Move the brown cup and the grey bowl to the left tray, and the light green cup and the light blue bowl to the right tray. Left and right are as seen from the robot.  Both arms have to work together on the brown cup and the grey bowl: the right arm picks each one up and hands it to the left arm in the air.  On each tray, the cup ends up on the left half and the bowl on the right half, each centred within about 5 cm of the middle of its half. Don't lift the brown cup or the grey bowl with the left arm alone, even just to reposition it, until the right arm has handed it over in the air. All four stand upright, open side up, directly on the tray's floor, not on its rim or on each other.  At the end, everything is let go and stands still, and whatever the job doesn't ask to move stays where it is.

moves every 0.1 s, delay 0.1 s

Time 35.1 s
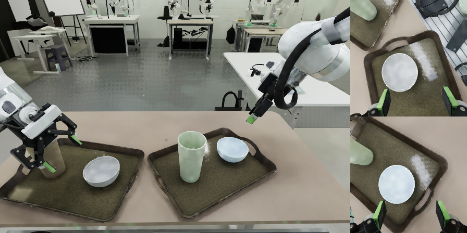C533 R570601398454589500543522588087e615508284 L429600347544590501458522412087e382519230

hold
hold
hold
hold
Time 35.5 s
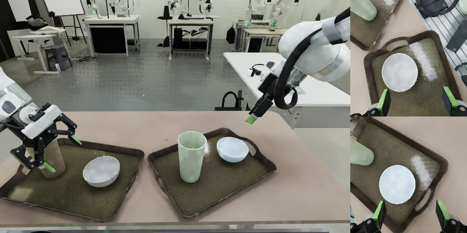C533 R570601398454589500542522588087e615508283 L429600347544590501458522412087e382519230

hold
hold
hold
hold
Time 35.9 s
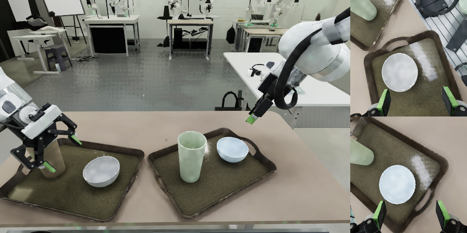C533 R570601398454589500542522588087e615508283 L429600347544590501458522412087e382519230

hold
hold
hold
hold
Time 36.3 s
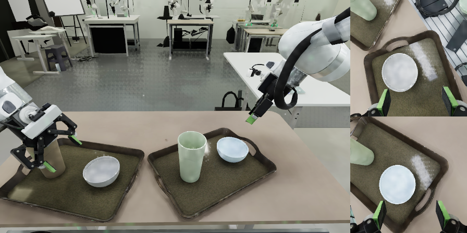C533 R570601397454589500542522588087e615508283 L429600347544590501458522412087e382519230

done
